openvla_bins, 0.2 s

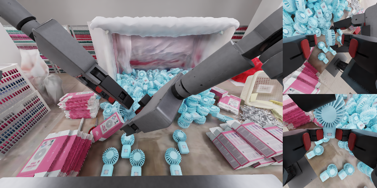R -39 119 453, -44 43 79, 56 -55 61, 22. L -92 32 407, 55 61 57, 66 10 -74, 106. Base. Head 0 35. Camera 556, 0 -81 -58

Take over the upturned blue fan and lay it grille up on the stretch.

128 128 128 128 128 128 32 112 112 113 139 137 125 255 128 128 129 128 128
